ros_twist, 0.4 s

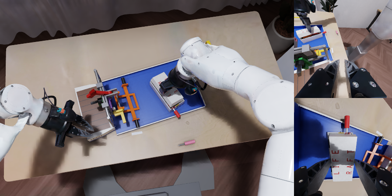R 510 -118 78, -1 25 -97, -41 88 23, 60. L 345 184 198, -28 -64 -71, -96 22 18, 11. Camera 172 15 999, 31 -4 -95, -14 -99 0

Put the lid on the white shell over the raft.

right_twist: {linear: {x: 0.003, y: 0.000, z: -0.008}, angular: {x: 0.00, y: 0.00, z: 0.00}}
right_gripper: {position: 0.020}
left_twist: {linear: {x: 0.000, y: 0.000, z: 0.000}, angular: {x: 0.00, y: 0.00, z: 0.00}}
left_gripper: {position: 0.011}
